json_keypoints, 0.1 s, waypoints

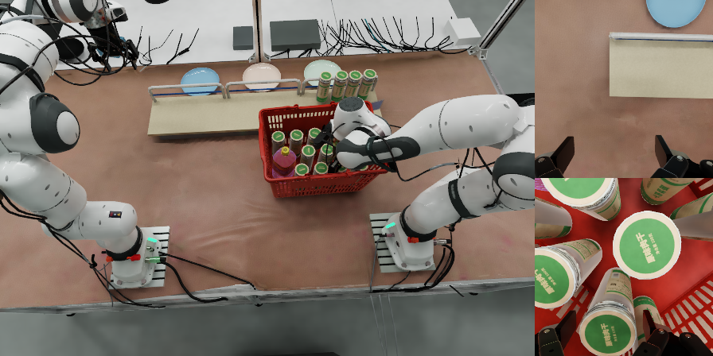R 227 -282 135, -9 -8 -99, 74 -67 -2, 76. L 549 496 398, -9 0 -100, 1 -100 0, 89. Camera -293 11 1165, 44 -1 -90, -6 -100 -2
{"right": {"points": [238.3, -272.6, 253.8, 191.5, -249.5, 135.5, 263.0, -314.2, 133.9]}, "left": {"points": [560.4, 495.8, 517.4, 550.0, 441.5, 397.8, 548.4, 550.2, 398.0]}}

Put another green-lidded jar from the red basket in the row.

{"right": {"points": [238.9, -271.0, 251.1, 208.0, -263.0, 132.1, 249.8, -300.7, 132.0]}, "left": {"points": [560.4, 495.8, 517.4, 550.0, 441.5, 397.8, 548.4, 550.3, 398.1]}}
